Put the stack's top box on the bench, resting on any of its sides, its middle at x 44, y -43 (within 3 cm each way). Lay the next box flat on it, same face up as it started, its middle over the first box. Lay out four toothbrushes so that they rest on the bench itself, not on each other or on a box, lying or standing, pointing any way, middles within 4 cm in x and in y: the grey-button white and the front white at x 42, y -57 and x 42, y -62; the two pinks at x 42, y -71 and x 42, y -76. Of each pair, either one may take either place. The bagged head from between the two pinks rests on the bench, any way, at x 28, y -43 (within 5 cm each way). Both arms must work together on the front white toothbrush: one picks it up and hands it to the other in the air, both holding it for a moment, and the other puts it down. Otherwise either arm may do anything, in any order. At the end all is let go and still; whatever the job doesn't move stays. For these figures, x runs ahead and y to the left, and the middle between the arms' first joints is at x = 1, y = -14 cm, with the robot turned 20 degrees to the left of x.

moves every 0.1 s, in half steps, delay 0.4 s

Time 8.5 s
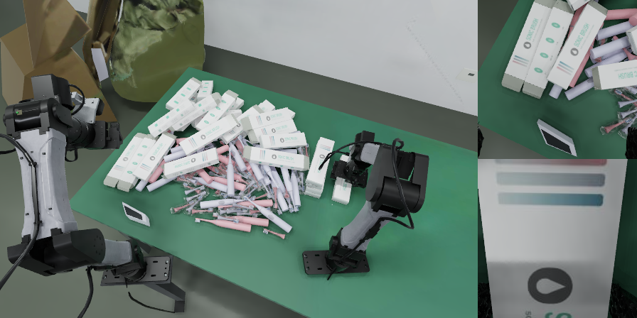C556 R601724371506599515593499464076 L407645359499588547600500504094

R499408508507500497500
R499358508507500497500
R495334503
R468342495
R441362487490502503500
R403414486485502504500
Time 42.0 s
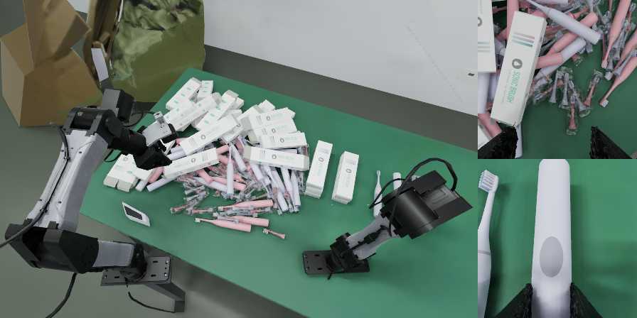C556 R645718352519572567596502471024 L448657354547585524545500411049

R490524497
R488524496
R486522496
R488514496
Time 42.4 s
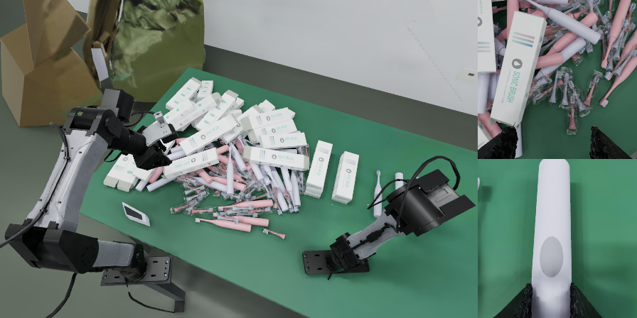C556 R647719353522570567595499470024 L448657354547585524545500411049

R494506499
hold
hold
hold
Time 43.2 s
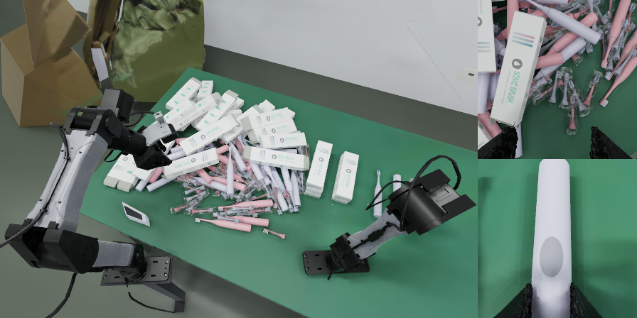C556 R646722353522571567595500469024 L448657354547585524545500411049

hold
hold
hold
R494462497496500501500
R491422495492500503500
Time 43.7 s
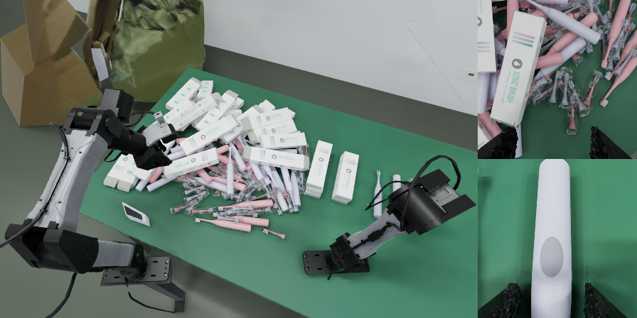C556 R646722353522571567595500469044 L448657354547585524545500411049

R469378489485498504500
R453344487482496501500
R401378475477496507500
R352430462470496514500
R321480452467498521500
R316504443465502521500
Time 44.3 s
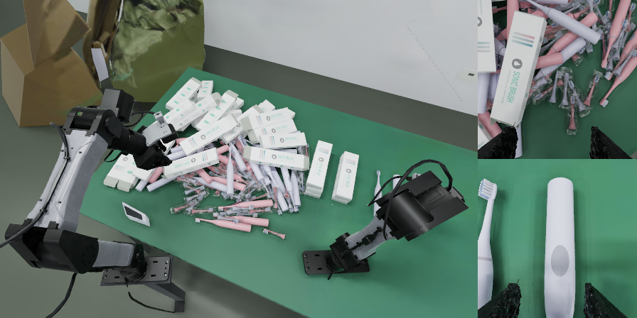C556 R644711353522573565595499469044 L448657354547585524545500411049

R321514437465506521500
R329512437465510517500
R338512436466514513500
R344514433466518511500
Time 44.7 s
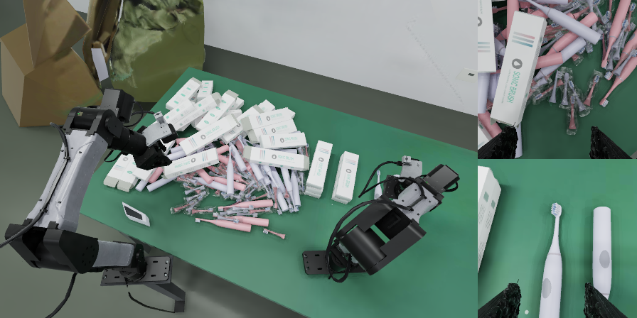C556 R624695353519577561597495476044 L448657354547585524545500411049

R357518428464524509500
R371516427467530505500
R386506435472536500500
R392492450478540497500
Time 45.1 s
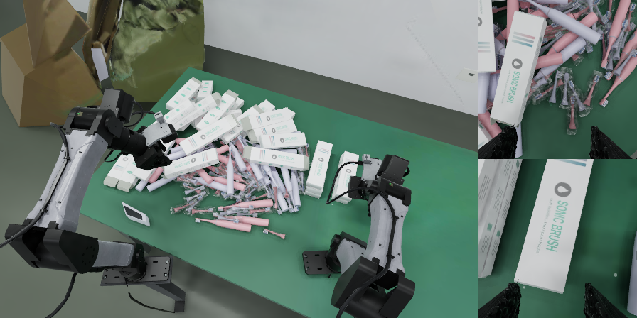C556 R592694350508585553599499487044 L448657354547585524545500411049

R390486466484540496494
R385486473488538496494
R380486476492534499494
R376484478492528501500
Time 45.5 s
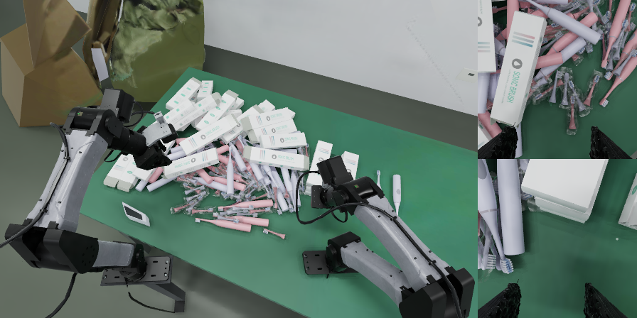C556 R563698340501594535600501495044 L448657354547585524545500411049

R370484477490524503500
R364486476488518502500
R363494472483514504495
R363498468481510503496
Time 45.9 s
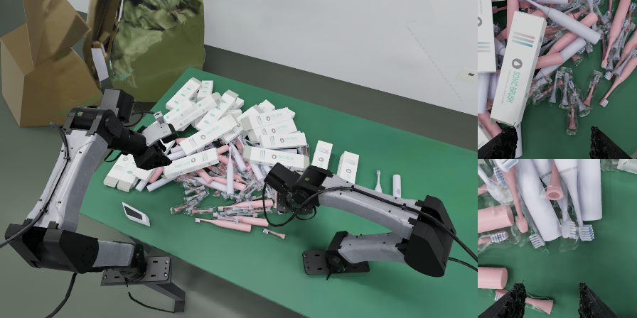C556 R538700334504597524599498489036 L448657354547585524545500411049

R385506471482508501500
R404512476482506499500
R454506483486506496500
R487498490491504495500
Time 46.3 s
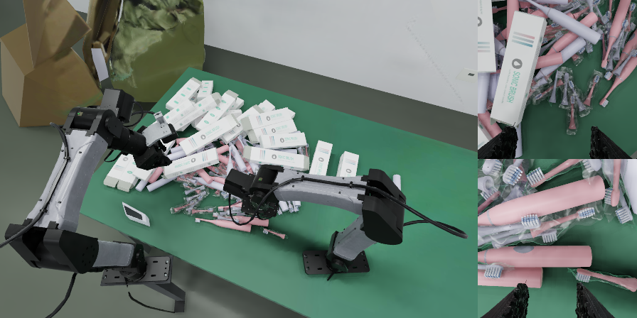C556 R512701331502598518599500484033 L448657354547585524545500411049

R509488493495504495500
R513486496497502493500
R513484496497502493500
R513484496497500493500
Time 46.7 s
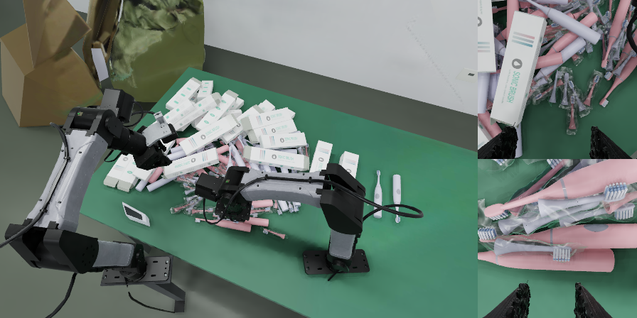C556 R496705328500599511598502483032 L448657354547585524545500411049

R513488496499500494500
R515496496499500494500
R512498498
R508498499
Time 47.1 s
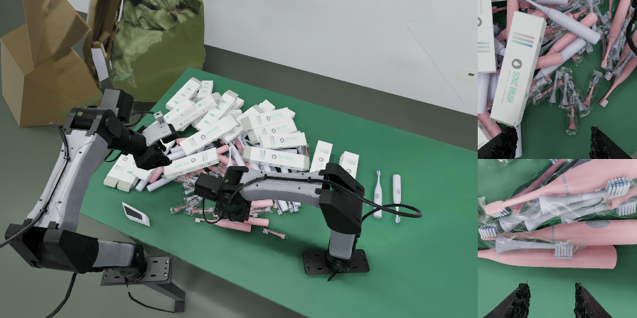C556 R495704328500600510598502482032 L448657354547585524545500411049

R504498501
hold
hold
hold
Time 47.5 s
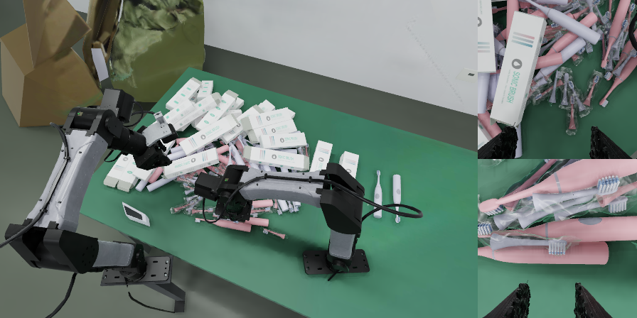C556 R497703327503600509598499482032 L448657354547585524545500411049

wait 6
R499522504494500501500
R501548506488498502500
R501572506481496503500
R501590506479496503500
R495584503483496504500
R492576499487496504500
R490552497491496505500
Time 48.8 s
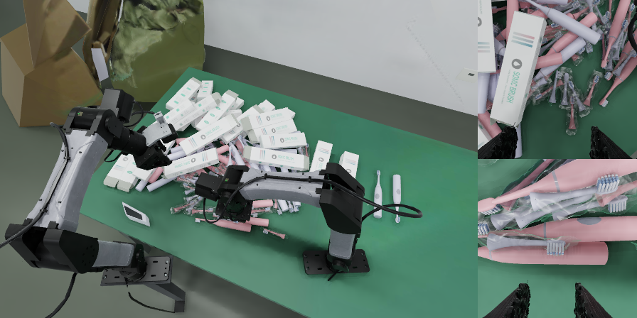C556 R497705327502600507598499482032 L448657354547585524545500411050

R492536499493496503500
R494528499494496501500
R500528498494498499500
R502526498492498499500
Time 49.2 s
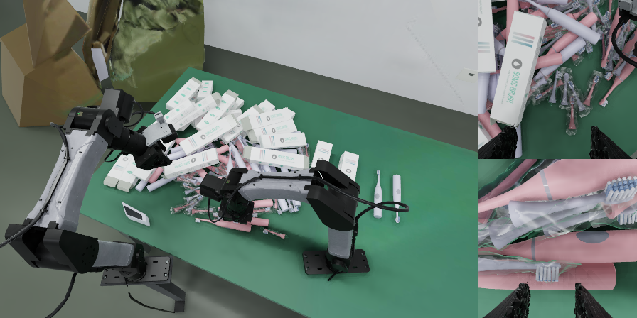C556 R498714328502600501598498482032 L448657354547585524545500411050

R502526498492498497500
R504524499494498497500
R504516499
R502506498
